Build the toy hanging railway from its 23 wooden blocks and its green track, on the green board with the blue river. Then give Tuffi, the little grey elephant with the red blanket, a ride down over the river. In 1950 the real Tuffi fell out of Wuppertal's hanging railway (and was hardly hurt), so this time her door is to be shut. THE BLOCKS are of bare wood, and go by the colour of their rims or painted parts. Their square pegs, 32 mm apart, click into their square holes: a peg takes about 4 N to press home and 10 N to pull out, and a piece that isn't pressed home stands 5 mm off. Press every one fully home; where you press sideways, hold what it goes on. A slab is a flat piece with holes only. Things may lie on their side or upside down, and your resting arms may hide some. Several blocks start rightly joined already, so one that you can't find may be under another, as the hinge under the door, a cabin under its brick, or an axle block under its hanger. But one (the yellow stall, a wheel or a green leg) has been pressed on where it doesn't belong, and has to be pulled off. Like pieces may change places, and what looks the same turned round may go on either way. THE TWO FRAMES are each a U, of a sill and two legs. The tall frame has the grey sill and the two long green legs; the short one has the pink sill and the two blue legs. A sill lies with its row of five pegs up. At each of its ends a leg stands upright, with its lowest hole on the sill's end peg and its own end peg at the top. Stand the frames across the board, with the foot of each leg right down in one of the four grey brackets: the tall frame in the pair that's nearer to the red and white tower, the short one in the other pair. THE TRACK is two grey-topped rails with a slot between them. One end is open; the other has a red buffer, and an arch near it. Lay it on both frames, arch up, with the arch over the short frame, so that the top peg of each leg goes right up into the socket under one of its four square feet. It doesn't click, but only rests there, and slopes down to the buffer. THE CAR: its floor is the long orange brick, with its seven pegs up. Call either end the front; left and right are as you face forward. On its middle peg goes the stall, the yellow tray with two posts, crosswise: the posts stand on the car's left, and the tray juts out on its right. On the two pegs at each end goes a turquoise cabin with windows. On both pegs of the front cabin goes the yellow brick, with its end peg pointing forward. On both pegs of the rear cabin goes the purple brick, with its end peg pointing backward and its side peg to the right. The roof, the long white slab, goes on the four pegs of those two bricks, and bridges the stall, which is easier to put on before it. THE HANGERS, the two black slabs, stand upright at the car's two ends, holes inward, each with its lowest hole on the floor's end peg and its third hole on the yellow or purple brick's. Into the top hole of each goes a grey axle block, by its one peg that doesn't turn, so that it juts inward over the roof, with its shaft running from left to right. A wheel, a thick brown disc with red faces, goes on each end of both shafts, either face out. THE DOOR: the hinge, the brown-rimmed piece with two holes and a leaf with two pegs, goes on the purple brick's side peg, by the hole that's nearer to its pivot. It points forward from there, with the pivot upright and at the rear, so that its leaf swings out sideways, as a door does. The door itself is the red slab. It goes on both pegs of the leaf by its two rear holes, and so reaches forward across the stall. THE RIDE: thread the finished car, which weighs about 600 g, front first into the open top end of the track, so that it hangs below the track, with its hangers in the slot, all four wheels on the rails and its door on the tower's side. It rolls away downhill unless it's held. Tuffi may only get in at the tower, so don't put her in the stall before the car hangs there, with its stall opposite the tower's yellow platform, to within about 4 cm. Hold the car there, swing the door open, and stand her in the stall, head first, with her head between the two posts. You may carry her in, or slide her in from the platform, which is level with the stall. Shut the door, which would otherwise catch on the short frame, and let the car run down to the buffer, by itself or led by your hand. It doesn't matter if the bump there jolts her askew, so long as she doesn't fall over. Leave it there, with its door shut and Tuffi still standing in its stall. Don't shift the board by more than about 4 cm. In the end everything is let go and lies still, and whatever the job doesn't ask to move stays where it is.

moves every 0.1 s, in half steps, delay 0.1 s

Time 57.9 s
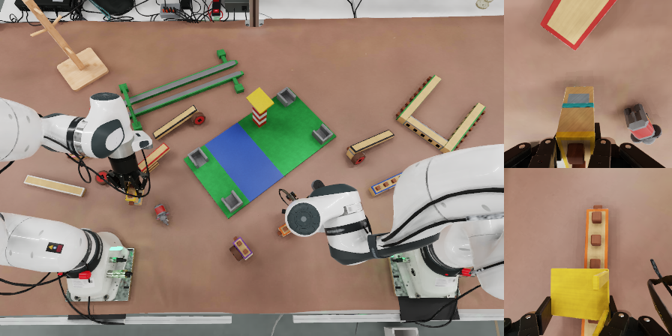C569 R539746302517596524558510419064e608594276 L397743314497586450600500495032e377590277

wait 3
R502502500502502500490
R504504500504502502490
R504504498
R504506498
R506508496
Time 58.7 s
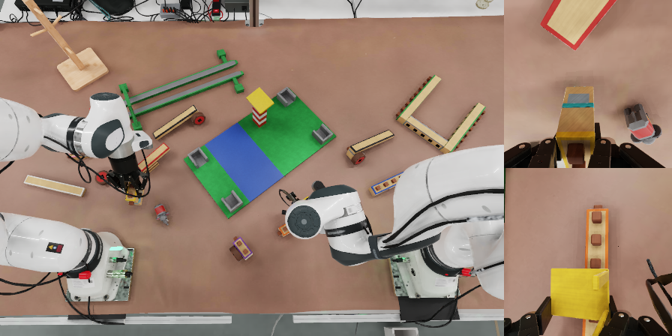C569 R539746303517595525557512419064e607594276 L397743314497586450600500495032e377590277

R506508498
R506510498
R506510498
R506512498
R506512498
